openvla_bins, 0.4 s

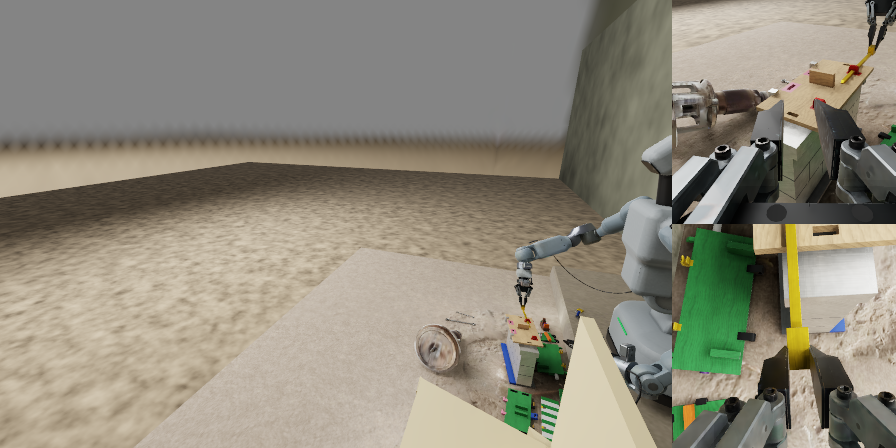R 1059 464 1915, -15 97 -21, -95 -8 31, 14. L 983 498 1434, -30 -11 95, 96 -3 29, 20. Camera 1219, 0 -96 -28

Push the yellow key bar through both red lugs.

125 130 120 128 128 128 0 128 128 128 128 128 128 48
